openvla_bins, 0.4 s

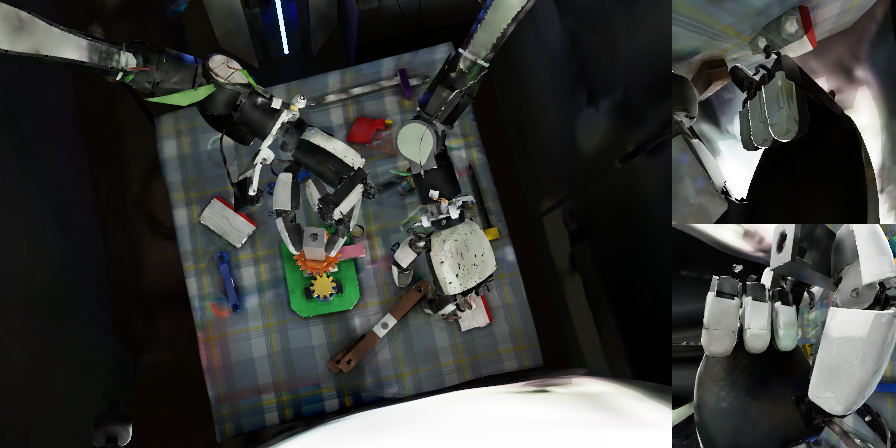R -28 29 960, -6 86 50, -100 -9 3, 24, tips 39 99 71, 40 48 77, 22 77 8, 37 76 -6, 51 75 -20. L 120 102 1087, -62 69 37, 70 70 -15, 34, tips 45 -99 68, 42 -39 70, 27 -70 9, 41 -69 -5, 55 -66 -17. Camera 1104, 0 -20 -98

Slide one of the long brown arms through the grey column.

128 128 128 128 128 128 24 128 128 128 128 128 128 128 128 128 128 128 128 128 128 128 128 128 127 128 128 129 55 128 131 127 128 127 128 128 128 128 128 128 128 128 128 128
